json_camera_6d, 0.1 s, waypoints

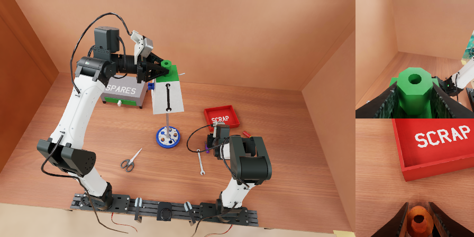R 193 98 1022, 0 -17 99, 100 4 1, 24. L -43 -167 635, 97 1 26, 14 83 -54, 34. Camera 920, 2 -55 -83
{"right": {"position": [0.193, 0.098, 1.022], "rotation": [0.037, -0.985, -0.170, 0.999, 0.036, 0.009], "gripper": 0.024}, "left": {"position": [-0.043, -0.167, 0.635], "rotation": [0.217, -0.561, -0.799, 0.141, 0.828, -0.544], "gripper": 0.034}}

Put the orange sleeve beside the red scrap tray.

{"right": {"position": [0.193, 0.098, 1.022], "rotation": [0.041, -0.986, -0.163, 0.999, 0.040, 0.011], "gripper": 0.014}, "left": {"position": [-0.042, -0.166, 0.642], "rotation": [0.222, -0.576, -0.787, 0.141, 0.818, -0.558], "gripper": 0.029}}
